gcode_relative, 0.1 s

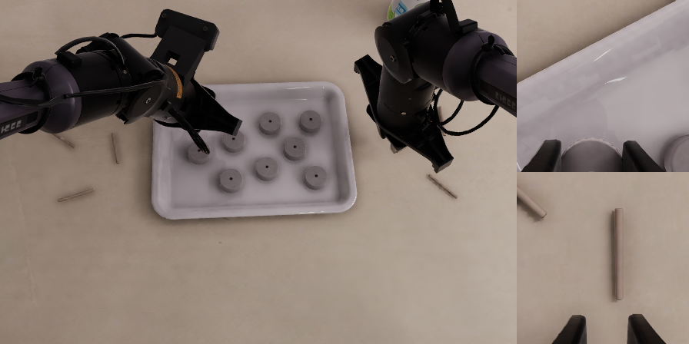R 371 -178 41, 6 -13 -99, -84 -54 2, 17. L 396 82 51, 41 -19 -89, -42 -91 0, 29. Camera 6 -1 696, 42 -1 -91, 4 -100 3

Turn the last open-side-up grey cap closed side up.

T1 G91 G1 X0.4 Y0.4 Z-0.1 A0.0 B0.0 C0.0 S16.6
T2 G91 G1 X0.0 Y0.0 Z0.0 A0.0 B0.0 C0.0 S18.4
